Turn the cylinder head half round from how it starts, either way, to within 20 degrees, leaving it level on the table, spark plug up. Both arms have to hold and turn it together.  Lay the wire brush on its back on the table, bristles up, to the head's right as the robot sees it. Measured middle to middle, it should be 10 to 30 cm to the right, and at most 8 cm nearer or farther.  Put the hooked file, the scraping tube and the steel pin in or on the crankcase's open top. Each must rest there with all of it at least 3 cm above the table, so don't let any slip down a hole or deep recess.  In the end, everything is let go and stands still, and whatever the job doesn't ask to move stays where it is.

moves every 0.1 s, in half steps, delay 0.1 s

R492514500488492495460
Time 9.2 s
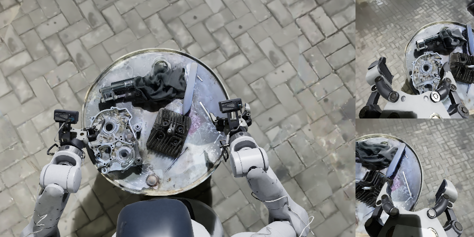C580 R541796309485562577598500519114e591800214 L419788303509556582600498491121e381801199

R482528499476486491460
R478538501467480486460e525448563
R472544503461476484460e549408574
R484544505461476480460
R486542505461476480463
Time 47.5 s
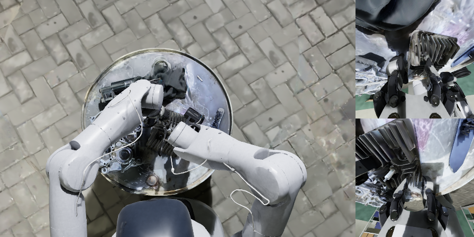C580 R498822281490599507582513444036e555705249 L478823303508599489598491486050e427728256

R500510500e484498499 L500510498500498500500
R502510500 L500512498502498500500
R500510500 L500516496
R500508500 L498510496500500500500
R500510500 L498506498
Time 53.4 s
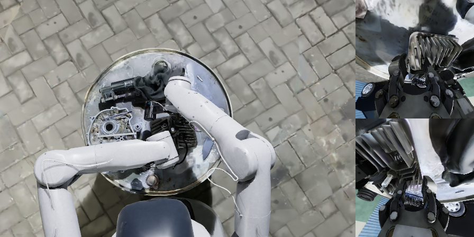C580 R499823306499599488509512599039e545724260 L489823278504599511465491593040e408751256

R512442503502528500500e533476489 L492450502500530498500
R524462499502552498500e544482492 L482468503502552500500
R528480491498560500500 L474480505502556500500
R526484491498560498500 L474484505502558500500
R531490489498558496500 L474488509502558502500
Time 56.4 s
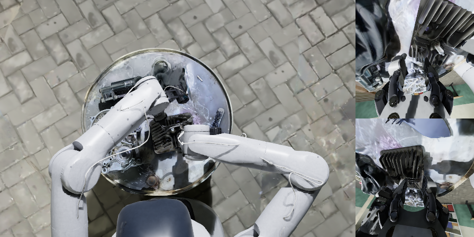C580 R501816281485598512494512401039e586741252 L481817305504600492539491408040e430726255

R496504494498510500500 L508502502500510500500
R498502496
hold
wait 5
R502504498500498498506 L500506500
R502510500500500498506 L500510500
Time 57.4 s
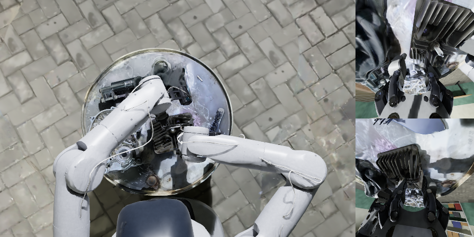C580 R501817281486598512492511401041e585744253 L482817306503600492536491407040e432728255

R502512500 L500514498
R504510500e500520502 L500512498
R502510500500500496500e500524502 L500512500
R502512500 L500512500
R500512500 L498514500
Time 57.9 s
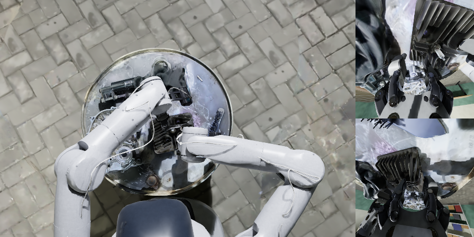C580 R501819281488599512492511401044e585747253 L482820305503600492536491407040e432729256

R502508500 L498512500
R502510500500502498500 L498512500
R502514500498502496500 L498512500
R500514498 L498514500
R500510498 L498512500
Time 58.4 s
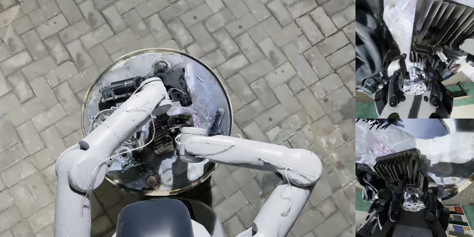C580 R501822281490599512491511401044e584749254 L482823305503600492536491407040e433730256

R502510500500500496500e496516504 L500512500
R502514500e494518504 L500512500
R498514498500500498500 L498514500
R498508500 L498512500
R500504500 L498512500
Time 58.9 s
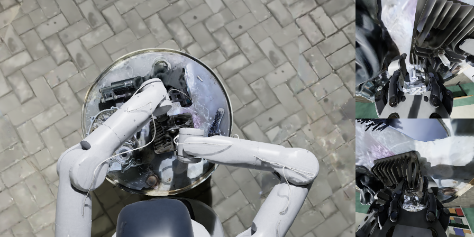C580 R501824281492599512492512401044e583751254 L482825305503600492536491407040e433731256

L498514500
L498514500
L500510500
L500506500
L498504500
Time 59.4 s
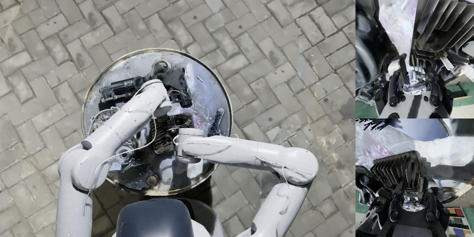C580 R501824281492599512492512401044e583751255 L482827305503600492536491407040e433733256

hold
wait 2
R500500500500500500460 L498502500500500500460
R500500500500500500460 L498500500500500500460
R500500500498500500469 L498500500500500500475
R500500498498500500471 L498498504500500500486
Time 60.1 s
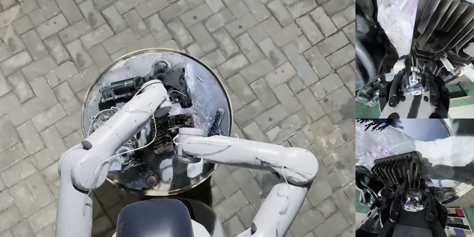C580 R501824281492599512492512401029e583750254 L482827305504600492536491407015e433732256

R504490500500490500471 L492488500500490500486
R508480504500480498471 L488478495500480500486
R512482511500470500490 L484478493502468500490
R515488517500462500490 L482484491502460500490
R515494519500460500490 L483490487502460500490
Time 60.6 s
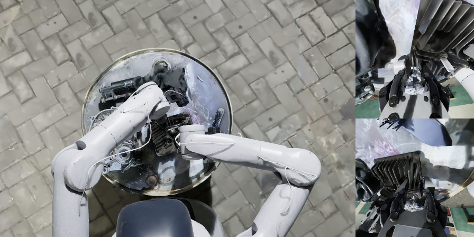C580 R504822283490599509518511402028e584749254 L480826301506600492559490420015e427729256

R513496523502460500490 L485492487502460500490e456488498
R513496523502460500490 L487492485500460500490e456492498
R513496523500460500490 L491494482500460498490
R511498523500462500490 L491494482500460498490
R509498524502462502490e498488502 L493492482500460500490
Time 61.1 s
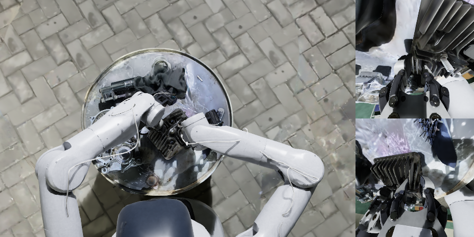C580 R506822287487599505551511415028e584746253 L477825296508600495583491445015e419726255

R509498526502460500490e482424505 L495492482502458500490
R511494529502460498490 L499492480502458498490
R511492529502464496490 L503492482500464498490e464510498
R513494531502464496490e442404503 L507494486500468498490e470516499
R513504525502474494490e458446504 L511504488500478496490
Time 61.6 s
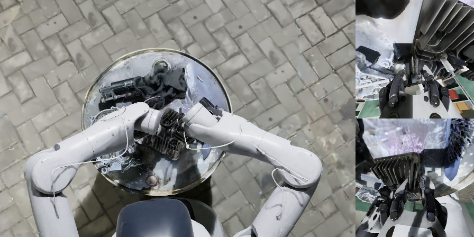C580 R506822292484599500577513437028e579731254 L476825291508600498597492478015e412726254

R507510516502484496490 L506512490500486496490
R506508510502492498490 L504508494500492498490
R504502506e492492500 L502500498
R504500504e492490500 L502498498
R504500504 L502498498
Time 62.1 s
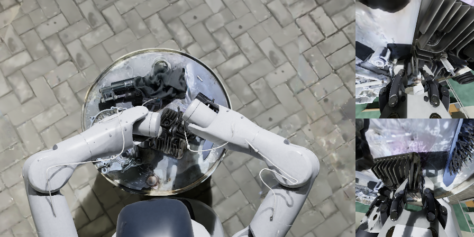C580 R507824294485599499581512443028e574726255 L476827290509600499598491484015e410728255

R504500504 L502498498
R504500504 L502498498
R504500504 L502498498
R504500504 L502498498
R504500504502500498514 L502498498500500500520
R504498504502500498512 L502496498500500500520
R502498502500500500510e480472497 L502496498498500498516
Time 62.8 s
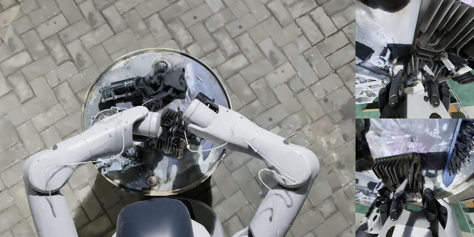C580 R507824294486599500581511443038e573724254 L476827290509600499598491484031e410728254

Re472464497 L504496500
R502468500 L502464502
R498440500 L502432500e501450486
R502414510506488500500 L496392506e493430474
R511404519510476496500e492432462 L486372505
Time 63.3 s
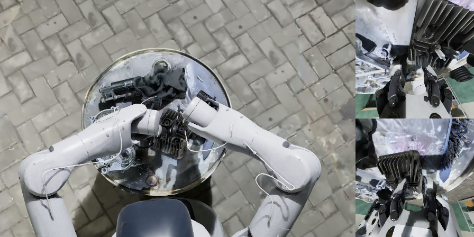C580 R509814295488599500584510446039e571717252 L476815289509600497598490484034e407721251

R517428527516466495500e485438467 L446390510504504502500
R526458535520456491500 L407418510502508504500
R531482527516454491500 L375456510500508506500
R531490527516454491500 L367474512500508506500e424496460
R533494528517452489500e477462479 L362482508498508508500e424506462
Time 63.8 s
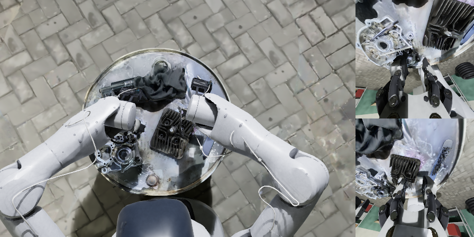C580 R514803305491598516599511489039e571708246 L448796291505600496597495476034e394710240

R533496528515452489500e481468481 L367482508498508506500
R538498538515452487500 L367482508498508506500
R538502546512454491500 L365482510498506506500
R539512568510454492500 L365482512498506504500
R538524586508456494500 L365482510498506504500
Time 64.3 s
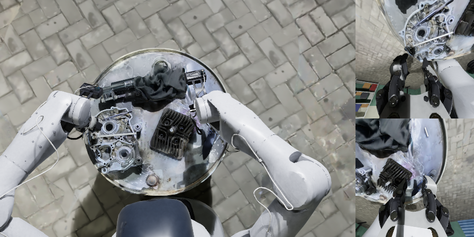C580 R520803318488595528595503530039e569709247 L417792293500600494595498468034e381711231

R537534600504458496500e494560546 L377484508500506506500
R535538606502460498500e488580553 L391484509500504506500
R528548595502468500500 L414486506498504504500
R520556581500472498500 L428490507500504502500e500488490
R500564546498482496500 L462496504e510478494
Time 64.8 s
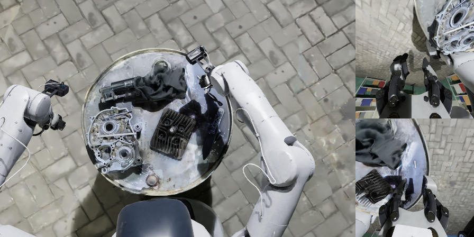C580 R525812345476593529580502560039e566724257 L392789295497600492593500462034e375712226

R493566524498494494500 L486496501
R486552503496494494500
R490536500496494494500
R496516498496494494500e490518506 Le518480503
R500504494496494494500e496508502 Le518480503
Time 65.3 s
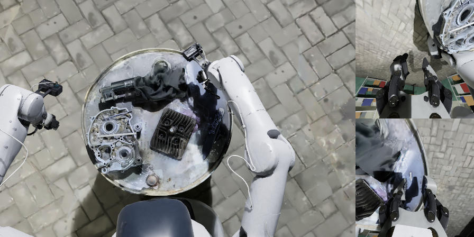C580 R523824350477593529579501561039e560735262 L391789295497600493593500463034e376709225

R502496492496496496500 L496496500
R506496490496496496500
R506496490496496496500
R506498490496496494500
R504498494
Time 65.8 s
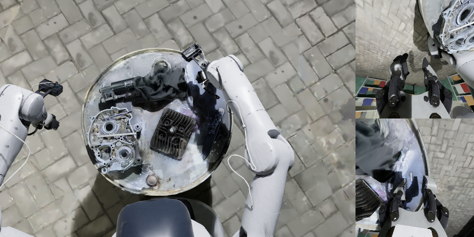C580 R523824349478594527579501561039e560736262 L390788295496600493593501463034e377707225

R500498496
hold
hold
hold
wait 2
R498504498500500500480
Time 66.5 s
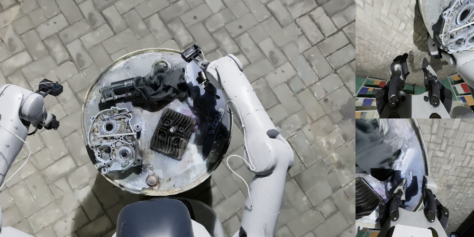C580 R523823349478594527578500562039e559736262 L390788295496600493593501463034e378707225

R496510498500500500480
R496512498500500500488
R498510498
R500510498
R498512498
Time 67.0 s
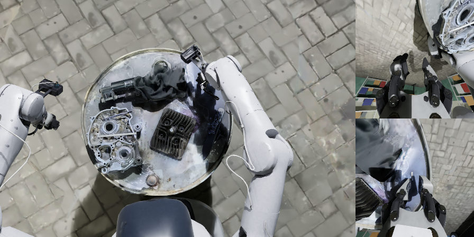C580 R522825348478594527578501562020e559736262 L390788295496600493593501463034e378707225

R498514496
R498510498
R498510498
R498512498
R498514496
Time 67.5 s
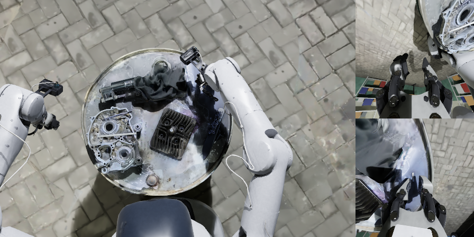C580 R522828348478594527578501562020e559737263 L390788295496600493593501463034e378707225

R500510498
R500510498
R498512498
R498514498
R498514498
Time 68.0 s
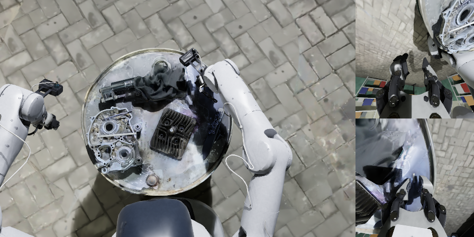C580 R521830347478594527578501562020e559738263 L390788295496600493593501463034e378707225

R500514498
R500512500
R500512500
R500512502
R502510502
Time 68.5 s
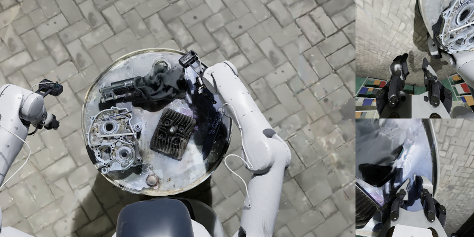C580 R521832347478594527578501562020e558739263 L390788295496600493593501463034e378707225

R502514498
R500500500
R500500500
hold
hold
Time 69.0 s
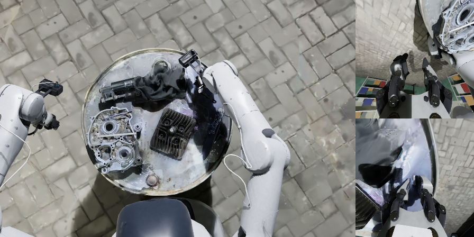C580 R521832347478594527578500562019e558740263 L390788295496600493593501463034e378707225

hold
hold
R500502500502500500480
R500502500502500500480
R500502498500500502492
hold
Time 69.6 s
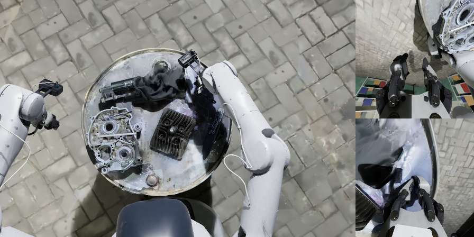C580 R520833347478594527578500562004e559738263 L390788295496600493593501463034e378707225

R508468496
R512434491
R513392487
R511372478
R468386462502488500496
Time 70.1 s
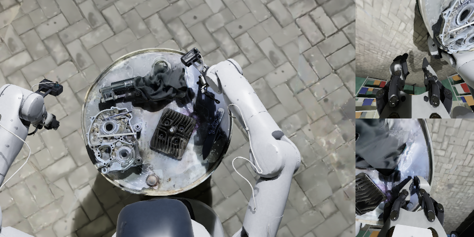C580 R523815343478594526578501562004e563730260 L390788295496600493593501463034e378707225

R428412449504478500496e521456477
R395454437502472500496e506480490
R383478437500472504496
R379492432500470502496
R377490434502470500496
